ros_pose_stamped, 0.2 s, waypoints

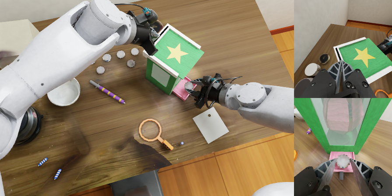R 365 -296 51, 58 44 -68, 60 -80 0, 33. L 496 -191 226, 18 -65 -74, -97 -26 -1, 0. Camera 142 -34 870, 26 -11 -96, -27 -96 4
right_pose: {position: {x: 0.3655, y: -0.2963, z: 0.0511}, orientation: {x: -0.871, y: -0.288, z: -0.377, w: 0.127}}
right_gripper: {position: 0.0335}
left_pose: {position: {x: 0.4957, y: -0.1906, z: 0.2260}, orientation: {x: 0.738, y: -0.569, z: 0.289, w: 0.219}}
left_gripper: {position: 0.0000}

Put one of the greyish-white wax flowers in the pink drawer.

right_pose: {position: {x: 0.3729, y: -0.2888, z: 0.0324}, orientation: {x: -0.871, y: -0.289, z: -0.376, w: 0.129}}
right_gripper: {position: 0.0000}
left_pose: {position: {x: 0.4945, y: -0.1893, z: 0.2223}, orientation: {x: 0.741, y: -0.566, z: 0.289, w: 0.218}}
